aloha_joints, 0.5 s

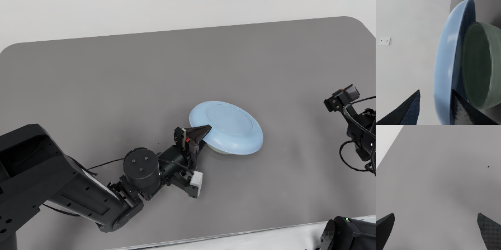R joints -22 40 27 -19 -4 46, 262 -398 145, 77 -28 -58, -63 -52 -58, 89. L joints -55 115 35 80 1 92, 280 -88 117, 58 -81 -2, -2 2 -100, 30. Camera -43 1 612, 58 -8 -81, -14 -99 0
[-0.964, 2.011, 0.612, 1.395, 0.012, 1.603, 0.34, -0.383, 0.703, 0.478, -0.332, -0.067, 0.795, 1.00]

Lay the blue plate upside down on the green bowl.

[-0.979, 1.842, 0.645, 1.009, -0.012, 1.599, 0.87, -0.383, 0.703, 0.478, -0.332, -0.067, 0.795, 1.00]
